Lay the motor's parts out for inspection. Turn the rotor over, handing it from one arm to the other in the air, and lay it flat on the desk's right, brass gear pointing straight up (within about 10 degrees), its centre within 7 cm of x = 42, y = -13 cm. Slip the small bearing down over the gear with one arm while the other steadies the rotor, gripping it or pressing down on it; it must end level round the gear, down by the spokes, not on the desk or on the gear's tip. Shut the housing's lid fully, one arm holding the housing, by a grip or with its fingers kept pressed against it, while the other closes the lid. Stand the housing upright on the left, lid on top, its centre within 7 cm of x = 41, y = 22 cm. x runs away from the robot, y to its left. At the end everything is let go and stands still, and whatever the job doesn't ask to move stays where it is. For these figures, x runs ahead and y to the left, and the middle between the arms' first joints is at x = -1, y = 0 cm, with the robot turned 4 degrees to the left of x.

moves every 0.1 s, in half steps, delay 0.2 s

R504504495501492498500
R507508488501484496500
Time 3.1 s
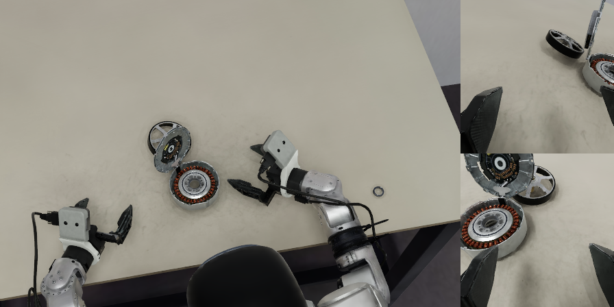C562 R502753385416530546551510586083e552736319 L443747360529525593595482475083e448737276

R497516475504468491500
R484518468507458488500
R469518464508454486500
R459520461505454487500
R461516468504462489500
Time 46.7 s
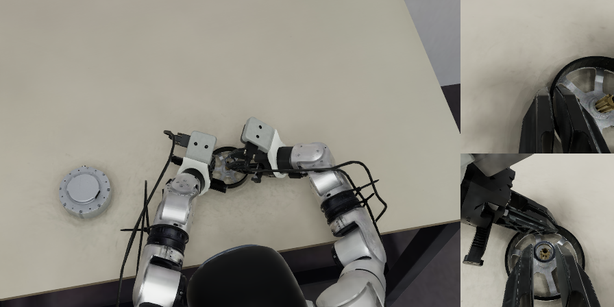C562 R496753386413544523526502596020e549728331 L487760392527557577594499467006e470721313

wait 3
R499502502
R497506503
R497512503
R495514502
R497518501
R496520499
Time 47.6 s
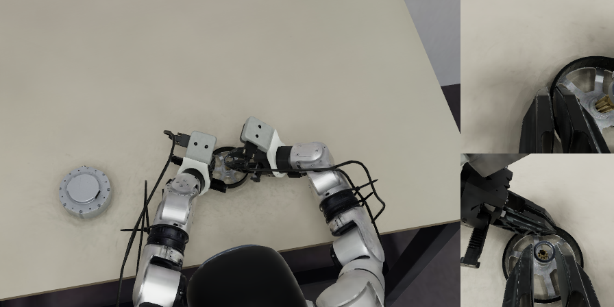C562 R495753387413544523527502596020e549728331 L487760392527557577594499467006e470721313

R497522497
R496520499
R498518499
R499516497
R499518497
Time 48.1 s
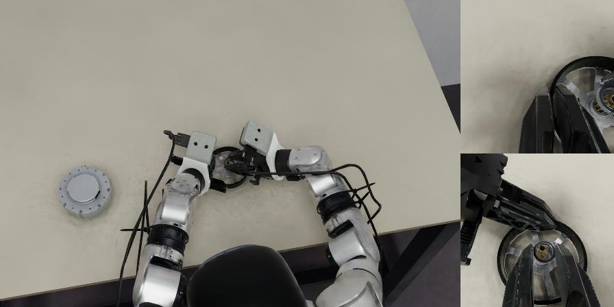C562 R495757387413544524527502596020e547728332 L487760392527557577594499467006e470721313

R499514497
R499510497
R497504497
R497504497
R497504497
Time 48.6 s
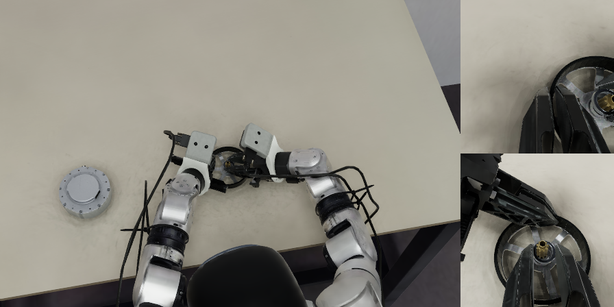C562 R495759387413543523527501596020e546728332 L487760392527557577594499467006e470721313

R499504497
R499504497
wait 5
R500500500500500500507
hold
hold
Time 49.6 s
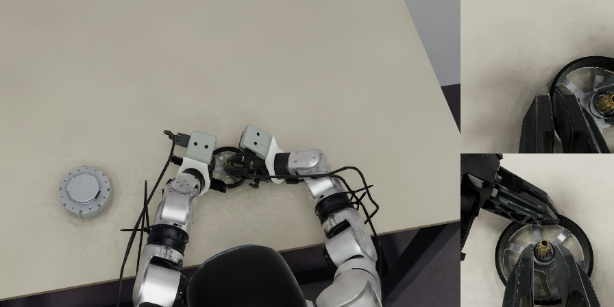C562 R495760387413544523526501596020e546728332 L487760392527557577594499467006e470721313

hold
hold
R500500500500500500514
R500500500500500500506
hold
hold
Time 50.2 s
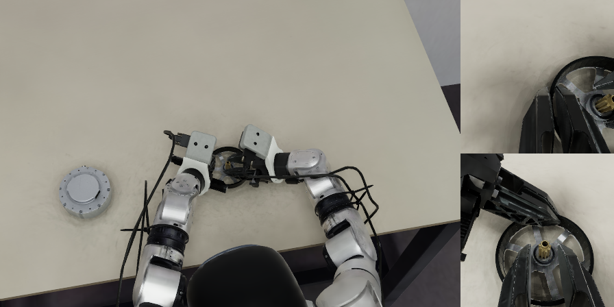C562 R495759387413544523526501597026e546728332 L487760392527557577594499467006e470721313

hold
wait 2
R502494501500500500504 L500500500500500500506
R503486499
R510468497 L500500500500500500514
R512450496
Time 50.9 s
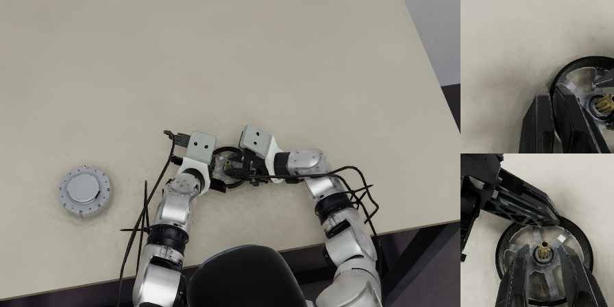C562 R495759387413544523526501597028e547728332 L487760392527557577594499467006e470721313

R531434492 L500488504504500500506
R548428486 L502476507506500500500
R566438485 L500458500
R574448486500498506500 L493442495
R557466490500500506500 L483424483
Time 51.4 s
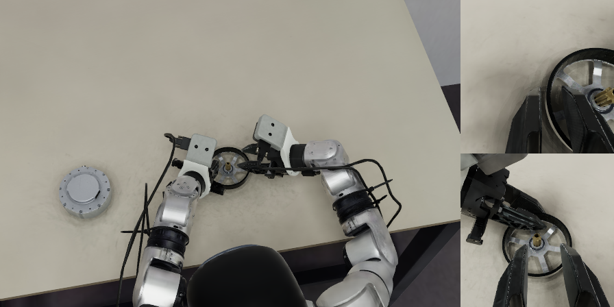C562 R503749386414546524527501596029e554727330 L487761391528559576594498467018e469722312

R538478495502500507500 L479412471
R516486498502500507500 L478420468505502498500
R510490502 L484434470505502498500
R506494502 L491458484
R504494501 L498474495
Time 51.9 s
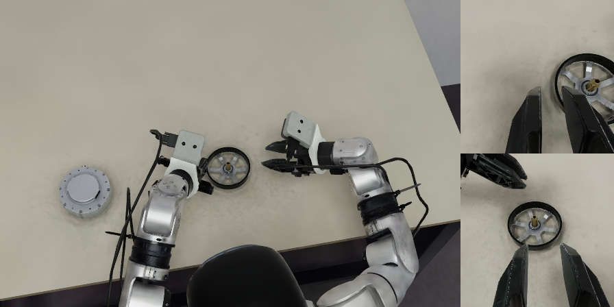C562 R512745384414544523527501596029e561725327 L482749385526559576595500467017e464726309

R504494501 L499484502
R504494501 L500486504
R504494501 L500488504
L500490504
L500492504
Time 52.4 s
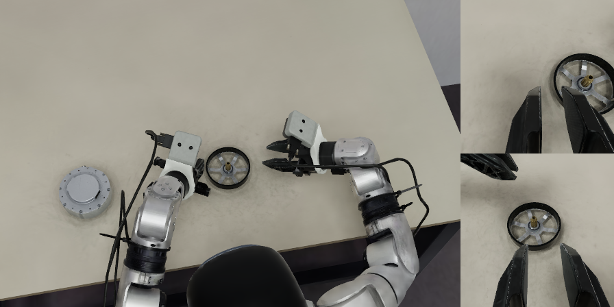C562 R513744384413543524527501596029e561725327 L481746383527559576594500467017e462727308

L499494504
L501494503
L499496502
hold
hold
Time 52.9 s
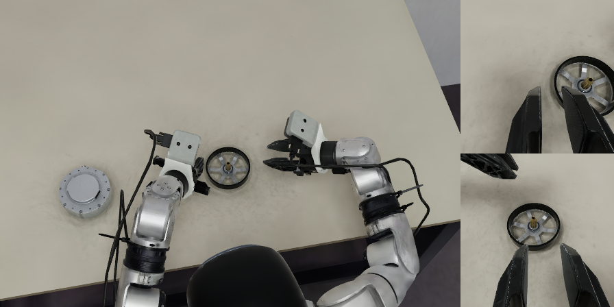C562 R513744384413543524527501596029e561724327 L481745383527558577595499467017e462727308

hold
hold
hold
hold
hold
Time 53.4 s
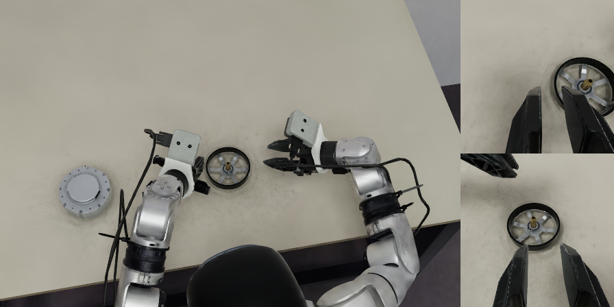C562 R513744384413543524527501596029e561724327 L481745383527558577594500467017e462726308

hold
hold
hold
hold
hold
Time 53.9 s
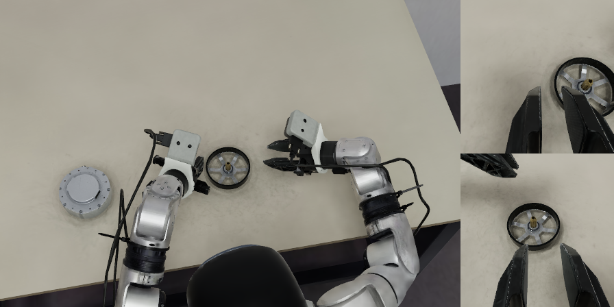C562 R513744384413543524527501596029e561724327 L481745383527558577594500467017e462726308

hold
hold
hold
hold
hold
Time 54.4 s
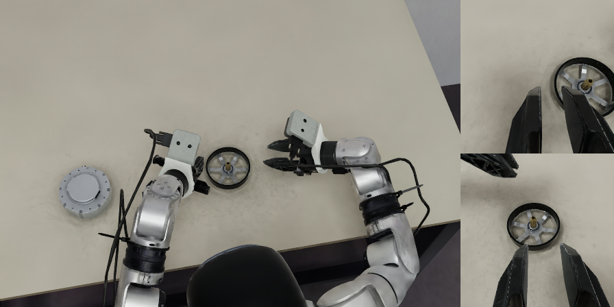C562 R513744384413543524527501596029e561724327 L481745383527558577594500467017e462726308

done
